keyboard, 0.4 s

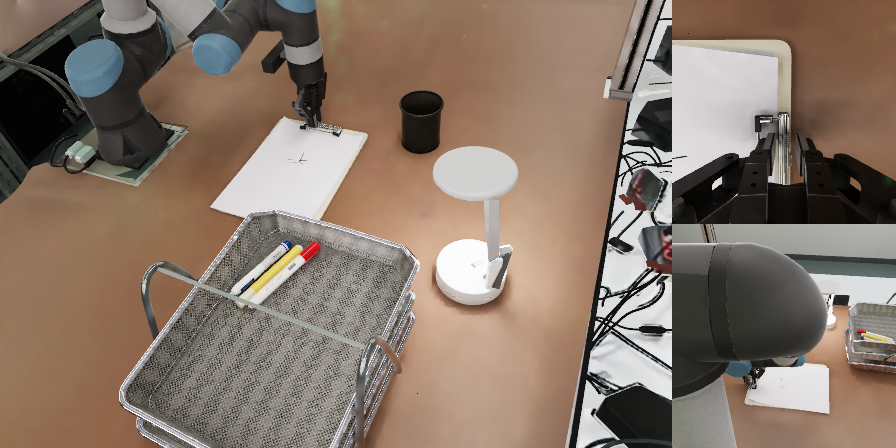R -122 700 956, 0 100 0, 40 0 92, 20. Camera 729, -8 74 66, 99 10 0

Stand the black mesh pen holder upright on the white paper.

> d11 r36 s6 z10
